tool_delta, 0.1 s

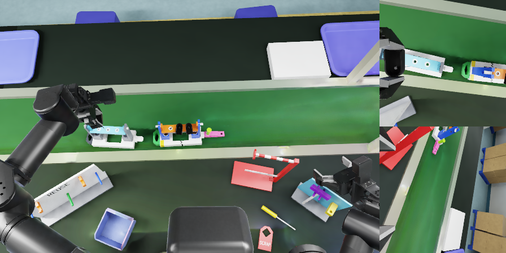R 452 1000 274, -33 57 75, 92 1 39, 107. L -359 1007 449, 15 99 6, 16 3 -99, 45. Camera 1252, -2 92 38, 100 2 0

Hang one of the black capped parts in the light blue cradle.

L451519511501501496455
